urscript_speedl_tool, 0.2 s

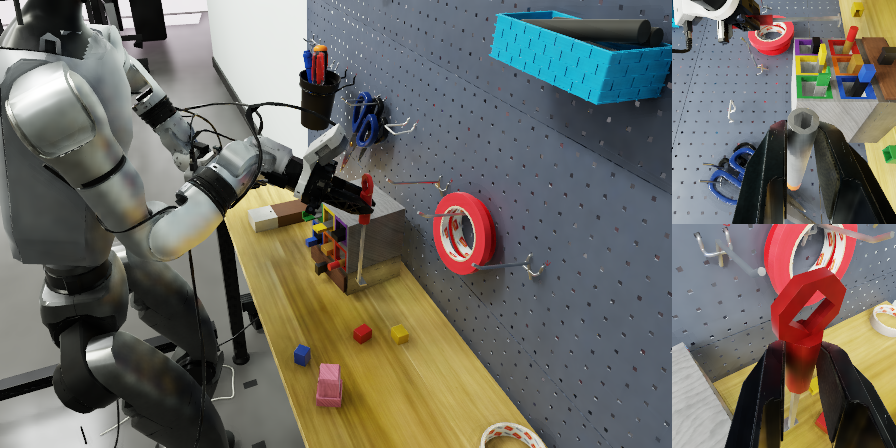R 47 396 659, 92 35 -19, -19 -2 -98, 16. L -147 455 844, 83 0 -56, -1 100 -2, 15. Camera 605, 0 55 84, 100 0 0

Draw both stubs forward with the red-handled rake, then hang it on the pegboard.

speedl(in_tool([-0.002, 0.001, -0.001, 0.00, 0.00, 0.00]), a=5) # right
rq_move(255) # right
speedl(in_tool([0.000, 0.000, 0.000, 0.00, 0.00, 0.00]), a=5) # left
rq_move(255) # left
